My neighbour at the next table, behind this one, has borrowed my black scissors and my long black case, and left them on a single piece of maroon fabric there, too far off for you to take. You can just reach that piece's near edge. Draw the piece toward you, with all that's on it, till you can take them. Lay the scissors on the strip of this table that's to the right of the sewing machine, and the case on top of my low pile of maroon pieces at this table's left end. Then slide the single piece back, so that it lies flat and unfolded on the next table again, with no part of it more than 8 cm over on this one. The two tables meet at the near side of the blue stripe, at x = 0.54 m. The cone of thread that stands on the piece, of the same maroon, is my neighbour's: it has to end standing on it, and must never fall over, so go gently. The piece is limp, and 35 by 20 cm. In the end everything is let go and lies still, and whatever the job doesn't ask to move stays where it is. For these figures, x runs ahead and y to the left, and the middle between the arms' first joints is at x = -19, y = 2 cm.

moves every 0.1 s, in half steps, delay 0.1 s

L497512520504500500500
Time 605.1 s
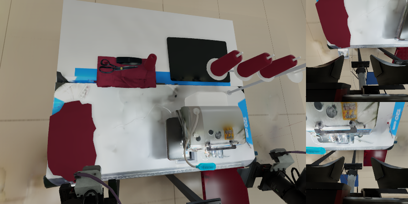C574 R628641210501588547600499499087 L480639206499587550600499503087

L493524543508500500500
L488538565514500497500
L487540583518500497500
L489532581520500497500
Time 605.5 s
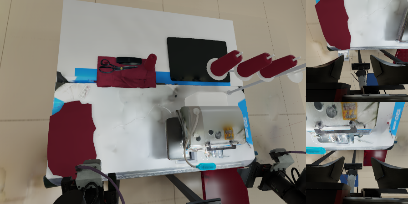C574 R628641210501588547600499499087 L479644210499586551600499503087

L489530589522500497493
L489534591524500495493
L489532585522500495500
L489534589524500495500
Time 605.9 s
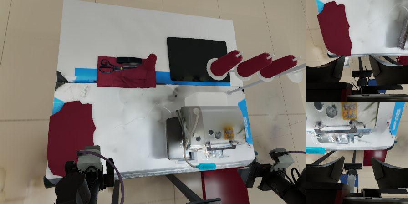C574 R628641210501588547600499499087 L477650221499583556600499503081

L488532593526500494500
L489528587524500493500
L487530589524500493495
L488530593524500493495
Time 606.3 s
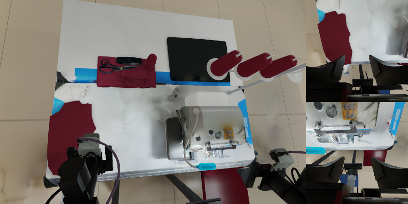C574 R628641210501588547600499499087 L475657232500578562600498503080

L489528585522500495500
L489530587524500495500
L487532589524500495500
L489528583524500493500
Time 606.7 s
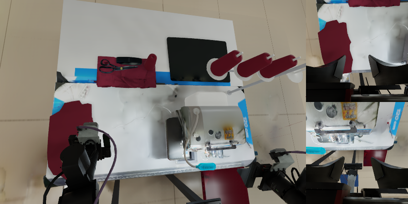C574 R628641210501588547600499499087 L473664243501573568600496503076

L487532587524500493494
L487532589526500492494
L489528583524500495500
L489530585524500495500
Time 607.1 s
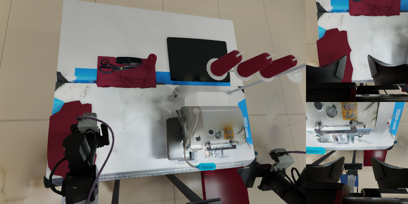C574 R628641210501588547600499499087 L472670254501568573600495503071

L487530587524500495500
L489528581524500495500
L487530585524502495495
L487526589526502494495
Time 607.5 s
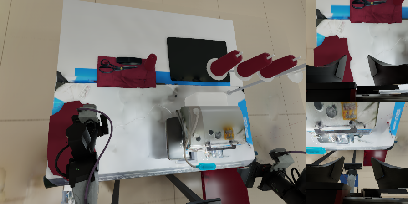C574 R628641210501588547600499499087 L470678265501563578600494504070

L487520583526502494500
L485514589528500494500
L484502597532500496500
L482492595532500496500
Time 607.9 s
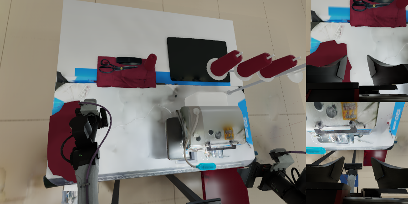C574 R628641210501588547600499499087 L469688274502559580600492503066

L482498595532502496495
L484502595532502496495
L483500589530502496500
L483502587528502496500
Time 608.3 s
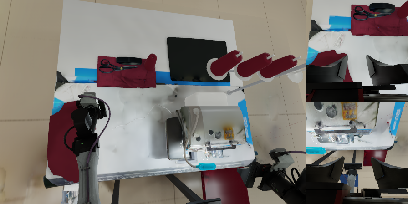C574 R628641210501588547600499499087 L467693286502552585599490503061

L485496581528502496500
L485492577526502496500
L488492565524502497500
L489486549520502497500
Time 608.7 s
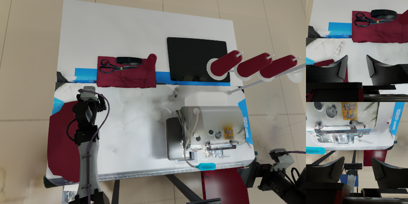C574 R628641210501588547600499499087 L465698296503546589599489503061

L491484543518502497495
L490484541518502497495
L490486541518502499500
L492490537516502497500
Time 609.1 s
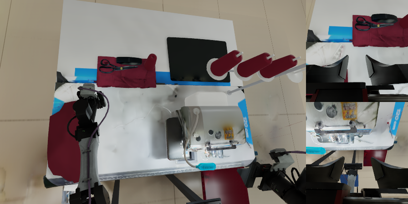C574 R628641210501588547600499499087 L465699300503543590599489502057

L492492535514502497500
L492490535514502497500
L492488535516502499500
L494488528514502499500
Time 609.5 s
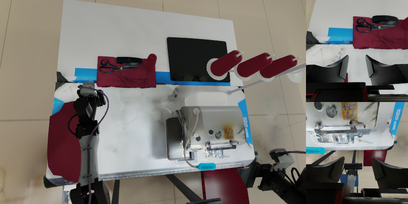C574 R628641210501588547600499499087 L464701303502541591599488503057

L495486524512502497500
L495482520512502497500
L495480518512502497500
L495482518512504499500
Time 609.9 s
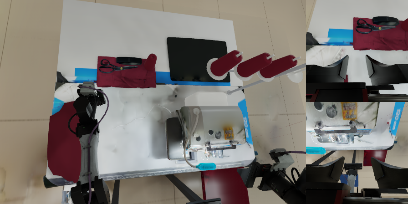C574 R628641210501588547600499499087 L464701304502540592599488503057

L495484516510504499500
L495486514510502499500
L496492508506502500500
L498496504
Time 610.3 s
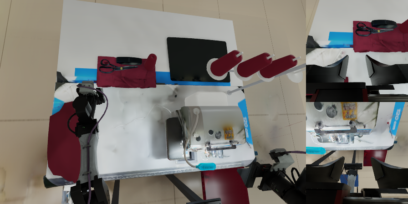C574 R628641210501588547600499499087 L463700306503536593599488501057

hold
hold
hold
hold
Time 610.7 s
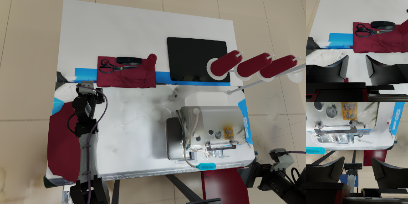C574 R628641210501588547600499499087 L463699306504535594599488500057

L497510522500498500500
L493520545502498500500
L492536563502496500500
L494556562
L497560548492496496500
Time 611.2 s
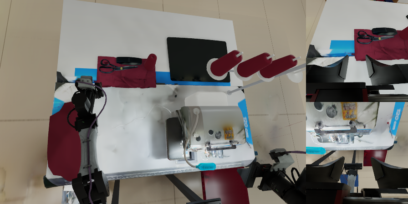C574 R628641210501588547600499499087 L461699316504528596599489500057

L502570526488496497500
L506574508486496497500
L506570502486496497500
L506560500486496497500
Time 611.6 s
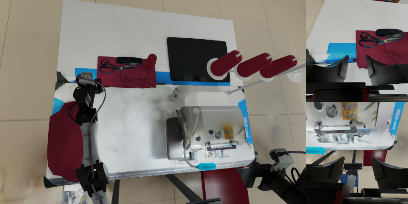C574 R628641210501588547600499499087 L460706322504527596599488500057

L506552498488496499500
L508544494488496499500
L508540494490496499500
L506538494490496499500
